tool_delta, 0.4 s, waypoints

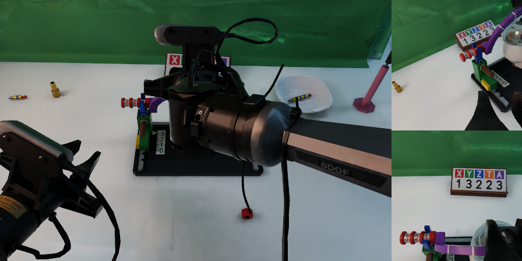R 5 352 429, -2 49 87, 100 1 1, 22. L -152 385 294, 32 31 90, 88 25 -40, 25. Camera 537, 2 75 67, 100 -3 0

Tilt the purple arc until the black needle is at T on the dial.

R488499492501514499513 L500500500500500500501
